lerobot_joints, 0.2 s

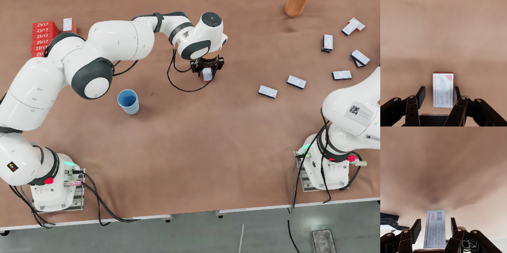R joints -37 55 -17 -78 12 85 -7, 332 -909 36, -46 53 -71, -75 -66 0, 58. L joints -52 56 -11 -73 12 126 -67, 389 -104 19, 0 1 -100, 5 -100 -1, 58. Camera -277 4 1184, 34 -2 -94, -8 -100 -1
{"right_j1.pos": -37.3, "right_j2.pos": 54.9, "right_j3.pos": -16.7, "right_j4.pos": -78.2, "right_j5.pos": 11.7, "right_j6.pos": 85.3, "right_j7.pos": -7.2, "right_grip.pos": 65, "left_j1.pos": -51.5, "left_j2.pos": 56.0, "left_j3.pos": -11.2, "left_j4.pos": -73.2, "left_j5.pos": 11.9, "left_j6.pos": 126.4, "left_j7.pos": -67.3, "left_grip.pos": 65}

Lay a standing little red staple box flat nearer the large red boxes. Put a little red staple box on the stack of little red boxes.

{"right_j1.pos": -36.9, "right_j2.pos": 53.8, "right_j3.pos": -16.8, "right_j4.pos": -80.3, "right_j5.pos": 11.6, "right_j6.pos": 86.2, "right_j7.pos": -7.3, "right_grip.pos": 65, "left_j1.pos": -51.5, "left_j2.pos": 57.1, "left_j3.pos": -11.3, "left_j4.pos": -72.0, "left_j5.pos": 11.9, "left_j6.pos": 126.7, "left_j7.pos": -66.7, "left_grip.pos": 65}
